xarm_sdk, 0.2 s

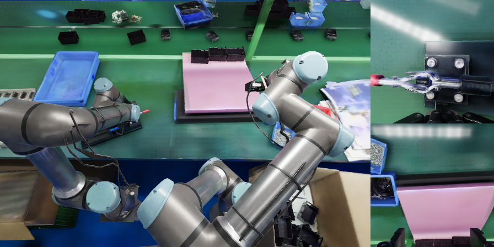R 375 -333 424, 48 3 -88, -1 100 3, 87. L 502 285 39, 10 -20 -98, -41 88 -22, 0. Camera -122 -46 1039, 49 1 -87, 1 -100 0
right.set_servo_cartesian([374.9, -332.6, 424.1, 178.0, 28.7, 179.5])
right.set_gripper_position(845)
left.set_servo_cartesian([501.7, 284.7, 39.0, -167.2, 0.4, -154.8])
left.set_gripper_position(3)

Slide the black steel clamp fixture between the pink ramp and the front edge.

left.set_servo_cartesian([500.0, 283.3, 40.2, -167.1, -0.1, -155.1])
left.set_gripper_position(4)
